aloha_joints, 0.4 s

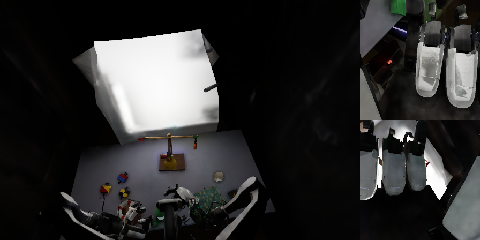R joints -58 -73 31 43 74 -61, 270 36 108, 1 100 2, -99 0 12, 71, tips 41 115 69, 43 18 77, 27 72 3, 40 72 -13, 54 69 -27. L joints 79 -43 38 -117 41 -25, 231 140 87, 73 -38 -56, -63 -70 -35, 34, tips 30 -93 68, 28 -33 70, 28 -67 7, 43 -64 -4, 59 -60 -15. Camera -71 -33 1175, 65 -4 -76, -9 -100 -3
[1.379, -0.753, 0.660, -2.041, 0.717, -0.440, 0.36, 0.030, -0.093, 0.068, 0.028, -0.033, 0.070, 0.028, -0.067, 0.007, 0.043, -0.064, -0.004, 0.059, -0.060, -0.015, -1.019, -1.274, 0.538, 0.759, 1.292, -1.062, 0.76, 0.041, 0.115, 0.069, 0.043, 0.018, 0.077, 0.027, 0.072, 0.003, 0.040, 0.072, -0.013, 0.054, 0.069, -0.027]

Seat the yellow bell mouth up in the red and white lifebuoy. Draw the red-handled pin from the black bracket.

[1.264, -0.639, 0.602, -1.947, 0.634, -0.429, 0.44, 0.030, -0.094, 0.068, 0.028, -0.033, 0.070, 0.028, -0.067, 0.007, 0.043, -0.064, -0.004, 0.059, -0.060, -0.015, -0.949, -1.303, 0.708, 0.751, 1.203, -0.840, 0.89, 0.040, 0.118, 0.069, 0.042, 0.015, 0.077, 0.027, 0.072, 0.003, 0.040, 0.072, -0.013, 0.054, 0.069, -0.027]
